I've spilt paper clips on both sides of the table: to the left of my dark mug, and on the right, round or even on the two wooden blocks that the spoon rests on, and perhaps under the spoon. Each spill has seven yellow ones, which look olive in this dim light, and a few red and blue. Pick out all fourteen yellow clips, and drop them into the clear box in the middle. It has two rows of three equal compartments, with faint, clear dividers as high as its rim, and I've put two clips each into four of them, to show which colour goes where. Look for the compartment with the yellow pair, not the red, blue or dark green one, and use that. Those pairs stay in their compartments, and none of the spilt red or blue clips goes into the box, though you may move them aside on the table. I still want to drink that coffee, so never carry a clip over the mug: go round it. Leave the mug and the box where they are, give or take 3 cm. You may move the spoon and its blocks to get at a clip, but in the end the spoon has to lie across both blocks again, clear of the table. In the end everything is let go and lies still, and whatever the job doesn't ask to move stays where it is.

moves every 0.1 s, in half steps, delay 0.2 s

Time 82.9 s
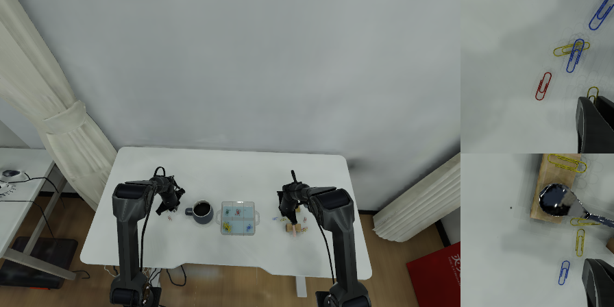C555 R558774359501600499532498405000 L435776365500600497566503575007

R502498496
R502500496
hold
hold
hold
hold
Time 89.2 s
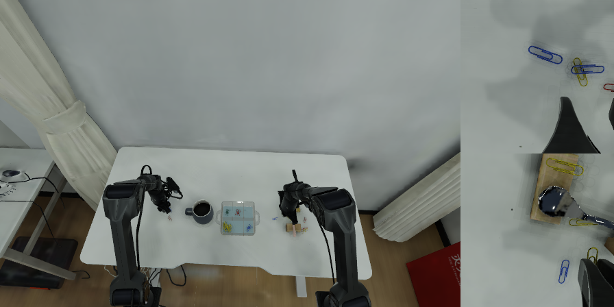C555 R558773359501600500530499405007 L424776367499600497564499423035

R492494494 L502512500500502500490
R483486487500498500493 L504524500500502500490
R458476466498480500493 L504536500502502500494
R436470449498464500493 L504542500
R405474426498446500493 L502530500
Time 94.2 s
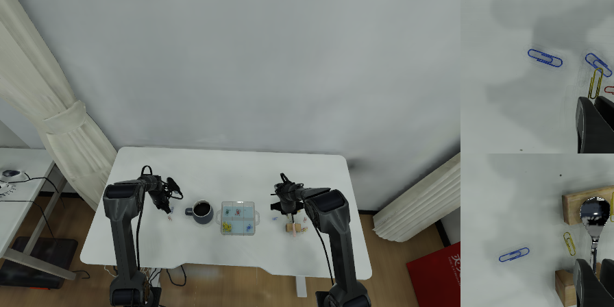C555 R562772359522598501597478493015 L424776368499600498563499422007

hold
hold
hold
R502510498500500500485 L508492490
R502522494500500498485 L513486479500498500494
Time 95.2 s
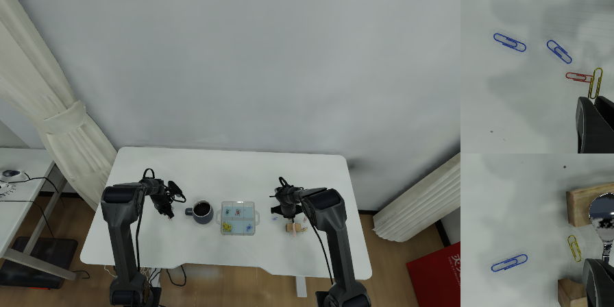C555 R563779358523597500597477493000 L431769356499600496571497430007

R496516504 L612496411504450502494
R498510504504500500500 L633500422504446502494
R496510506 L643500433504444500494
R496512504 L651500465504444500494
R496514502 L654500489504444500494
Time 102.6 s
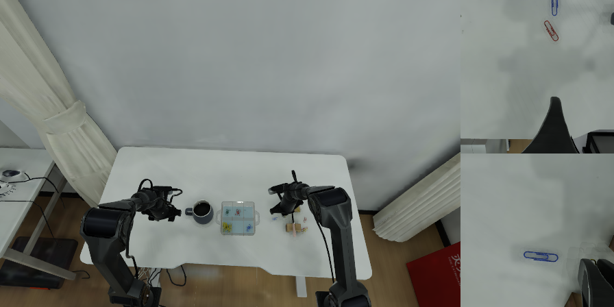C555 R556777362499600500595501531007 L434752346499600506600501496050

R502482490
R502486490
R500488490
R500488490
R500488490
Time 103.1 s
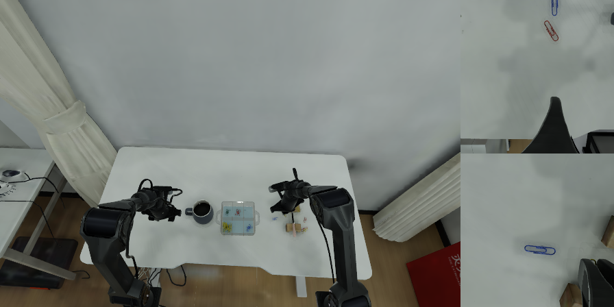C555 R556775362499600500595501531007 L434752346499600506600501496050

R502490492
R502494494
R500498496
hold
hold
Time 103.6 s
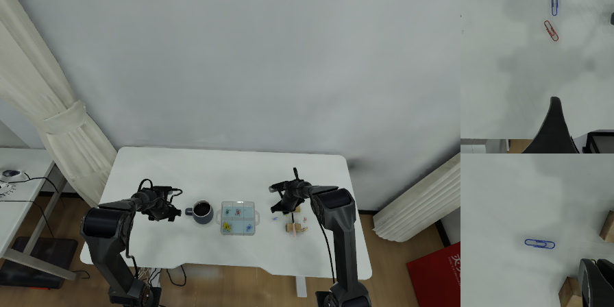C555 R557773361499600499595501532007 L434752346499600506600501496050

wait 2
R492494494
R483486487
R459476468500508500493
R436468449500512500493
R407472426500518500493
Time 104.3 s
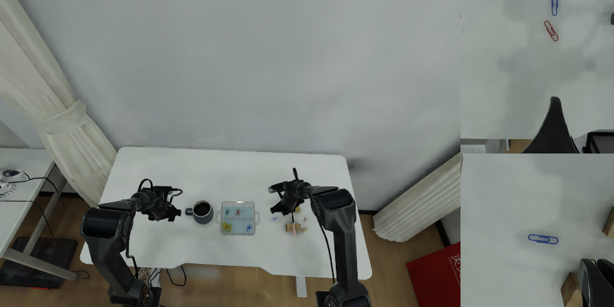C555 R555771359499600499595501532007 L434752346499600506600501496050

R388478411500522500493
R376488408500524500493
R372494410502524500493
R363496428502526500493
R355498444504526502493
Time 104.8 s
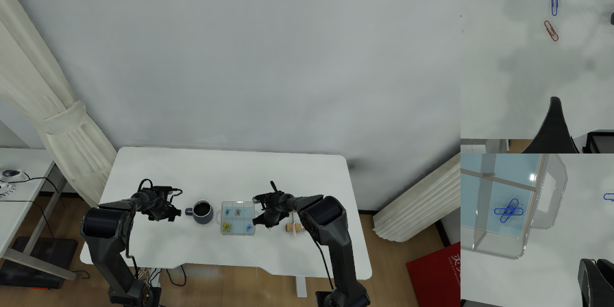C555 R532767341501600497598500521007 L434752346499600506600501496050

R349498479504526502493
R352504501502524500493
R381506529500520498493
R408506548498518498493
R441510565498516498493
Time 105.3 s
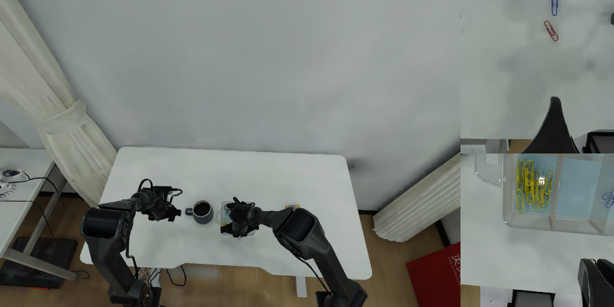C555 R501766336499600500600501506007 L434752346499600506600501496050

R457516574500514498493
R479530557500512498493
R492544536500508498493
R499548516
R498546508
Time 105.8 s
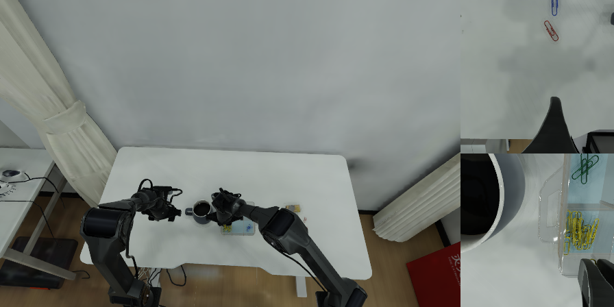C555 R492770347500600500600500500007 L434752346499600506600501496050

R496530510500502500514
R495516512502502502508
R493506512
R495504512
R495504512
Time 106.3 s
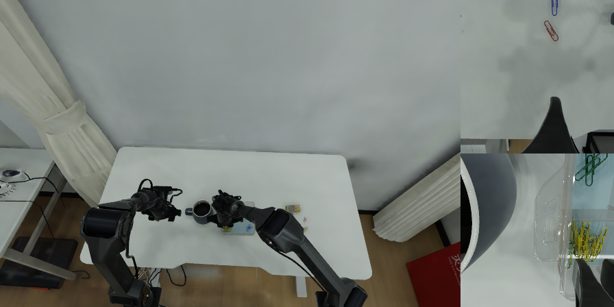C555 R493775347502600498600498500015 L434752346499600506600501496050

R495504512
R494504510
R496490506
R498474504
R506460504
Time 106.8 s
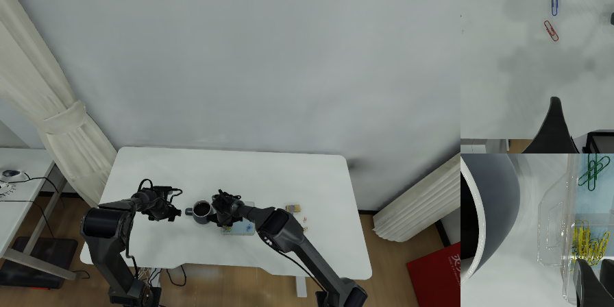C555 R492775348501600499600499499015 L434752346499600506600501496050

R512446505
R548452510
R585468510
R627484518498496496500
R649492529
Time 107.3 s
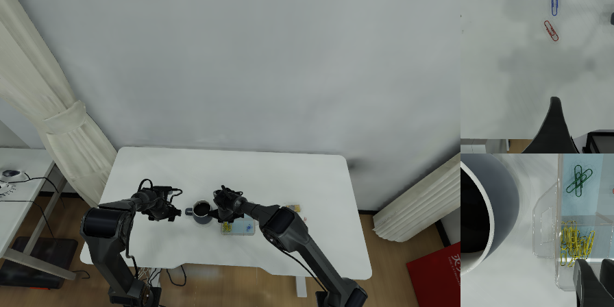C555 R498768350500600499600500497015 L434752346499600506600501496050

R662492535500494500500
R664492537502492500500
R664490537502490502512
R664490535502490502512
R664490533502490500506
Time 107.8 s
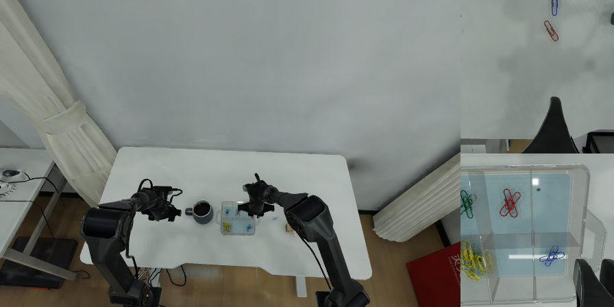C555 R531767357500600498600500498021 L434752346499600506600501496050

R664492531500490500500
R651492527500490500500
R641494526500490500500
R605506517500492500500
R573518511500494500500
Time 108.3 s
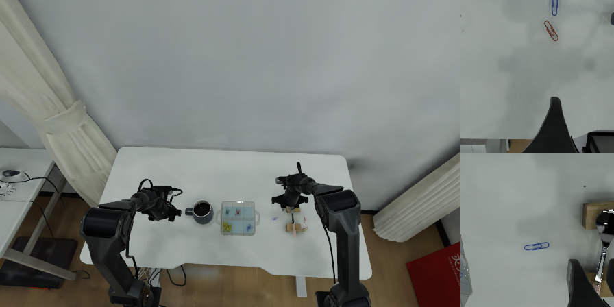C555 R564766365500600498600500502026 L434752346499600506600501496050

R534528504
R512536501
R500526500
R498514500
R498504502
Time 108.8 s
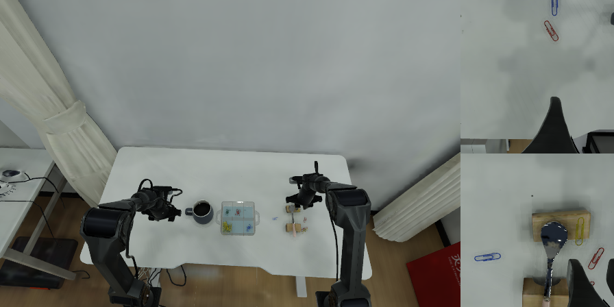C555 R573771366499600498600501503026 L434752346499600506600501496050

hold
hold
hold
hold
R498510502502498500490
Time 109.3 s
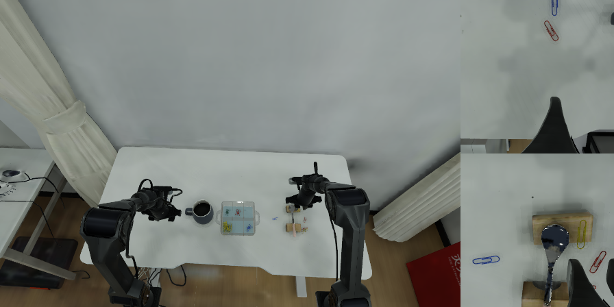C555 R573771366499600498600501503026 L434752346499600506600501496050

R498518504502498500490
R500528502502498500495
R502534502
R500532502502500500500
R500528502
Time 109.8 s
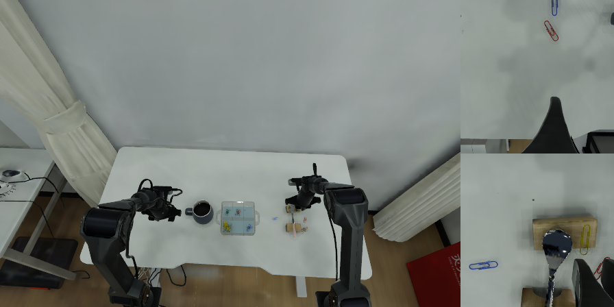C555 R573775366499600499600501504017 L434752346499600506600501496050

R500520502
R500512502
R502508502
R500504502502500500500
R500506502
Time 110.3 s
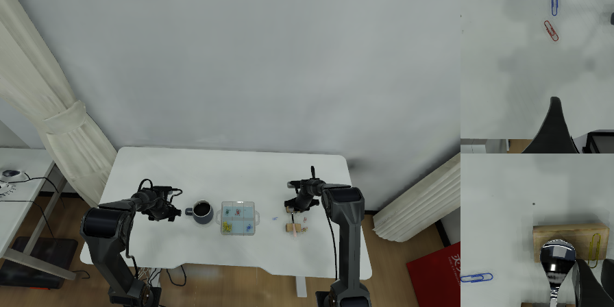C555 R573779366499600499600501504017 L434752346499600506600501496050

R502508500
R502514498
R502516498
R502512498
R502508498
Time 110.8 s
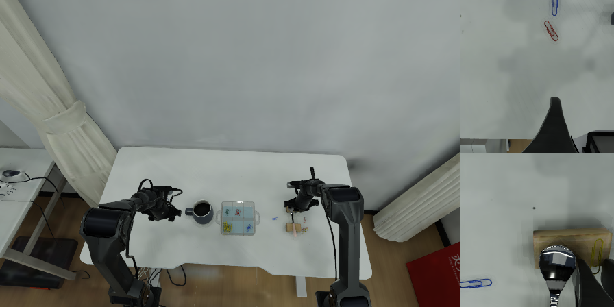C555 R573781367499600500600501505017 L434752346499600506600501496050

R502508498502500500483
R502508498502500500483
R502508494500500500493
R502508490498500500493
R502508490498500500493
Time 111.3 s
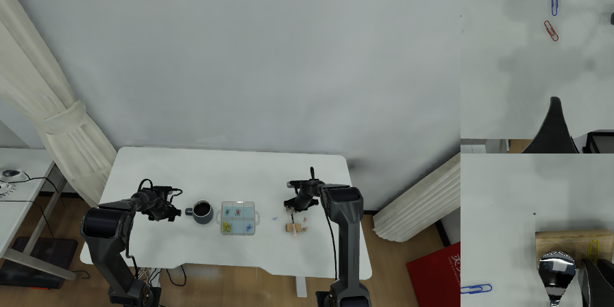C555 R573781368499600502600501505007 L434752346499600506600501496050

R502498490
R502488490496500500493
R502466490
R502444490494500500493
R502438492
R502442498
R500460498
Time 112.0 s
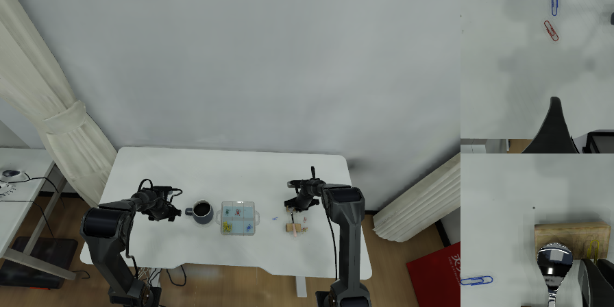C555 R573777367499600501600501505007 L434752346499600506600501496050

R500474496
R498480496
R498482496
R498482498
R500486498
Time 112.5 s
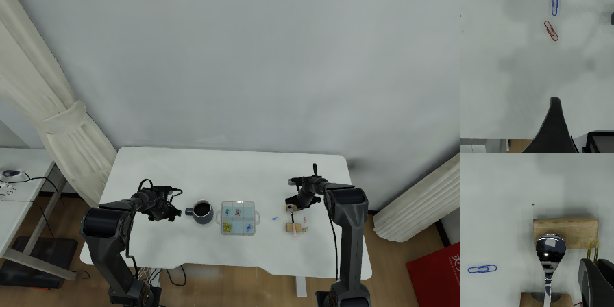C555 R573773367499600501600501505007 L434752346499600506600501496050

R500492500
hold
hold
hold
hold
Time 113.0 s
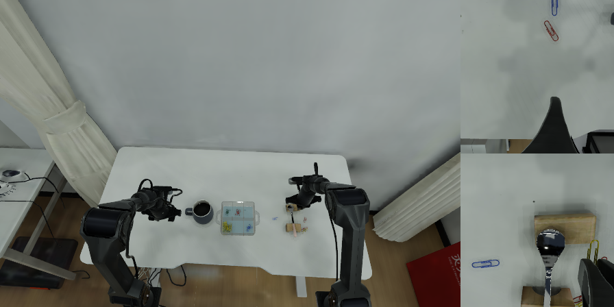C555 R573772367499600500600501505007 L434752346499600506600501496050

R490494494
R479488487
R449482468
R422478453500502498493
R389482435500504500493
R372486424
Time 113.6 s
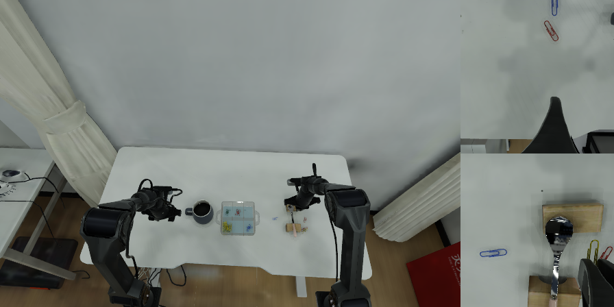C555 R568769362499600499600501505007 L434752346499600506600501496050

R364492418502506500493
R360496418504506500493
R358498420504506500493
R356498422504506500493
R351498437504506500493
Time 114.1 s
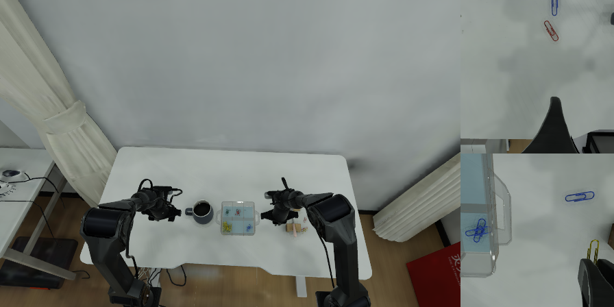C555 R540766344500600497600500503007 L434752346499600506600501496050

R346498451504506500493
R343500479
R348506497
R375508524500504498493
R404508544
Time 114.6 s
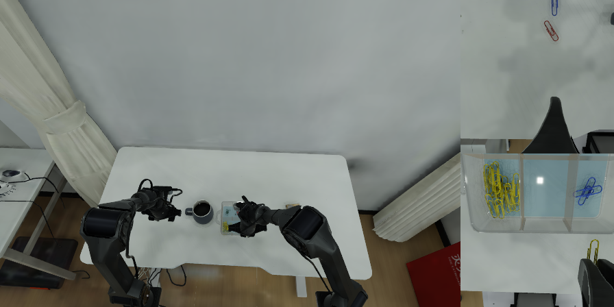C555 R507765335499600500600501501007 L434752346499600506600501496050

R437510565498504496493
R453514574498504496493
R475530557
R490544537
R497550514
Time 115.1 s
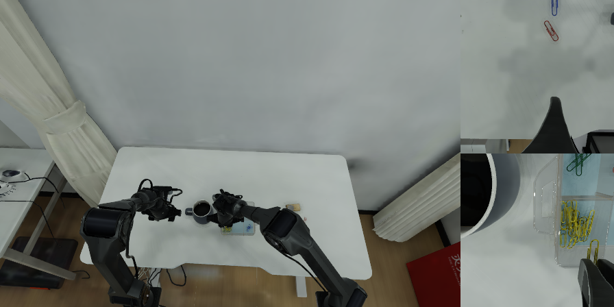C555 R492767347500600500600500498007 L434752346499600506600501496050

R498550506
R496532504502500500514
R494518506502500502508
R490508508
R492506508
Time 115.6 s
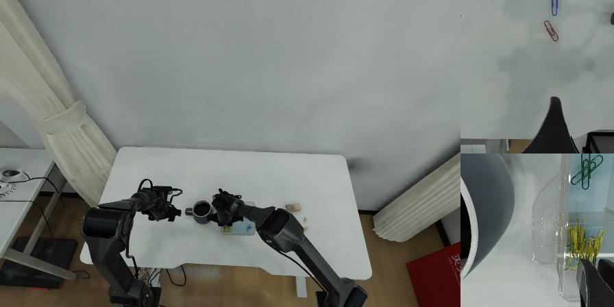C555 R493775347502600498600498498017 L434752346499600506600501496050

R492506508
R492506508
R494506506
R496492504
R498478502
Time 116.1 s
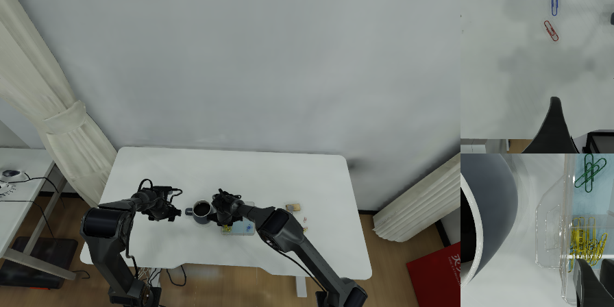C555 R493775348501600498600499498015 L434752346499600506600501496050

R502462502
R506448502
R538452498500508500500
R570466493498516498500
R612486489498532498500
